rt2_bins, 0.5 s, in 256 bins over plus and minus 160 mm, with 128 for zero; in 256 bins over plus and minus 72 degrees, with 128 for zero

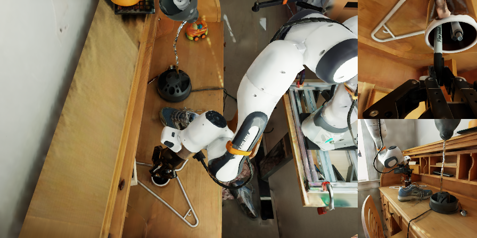R 689 220 137, 61 28 -74, -50 86 -8, 13. Camera 574 453 1052, 3 -44 -90, -100 -3 -2

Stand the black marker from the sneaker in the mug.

0 128 128 128 128 129 128 161
